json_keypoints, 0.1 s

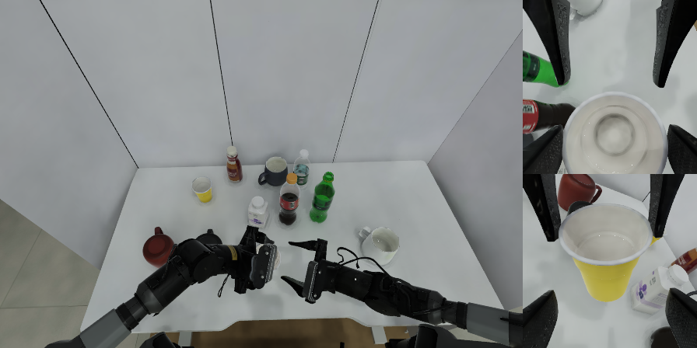R 187 3 185, 47 79 -38, 83 -26 50, 79. L 187 66 208, 29 -59 -75, -84 22 -50, 74. Camera -63 68 844, 63 0 -78, -2 -100 -2
{"right": {"points": [129.7, -92.5, 230.2, 145.7, 15.5, 160.0, 227.6, -10.0, 209.1]}, "left": {"points": [151.2, 135.9, 298.5, 147.6, 76.1, 184.6, 225.7, 55.1, 231.5]}}

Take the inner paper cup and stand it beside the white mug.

{"right": {"points": [129.3, -91.4, 227.5, 144.0, 16.3, 156.0, 227.6, -9.1, 205.3]}, "left": {"points": [151.6, 132.7, 297.4, 147.3, 72.4, 184.2, 224.0, 51.4, 229.4]}}
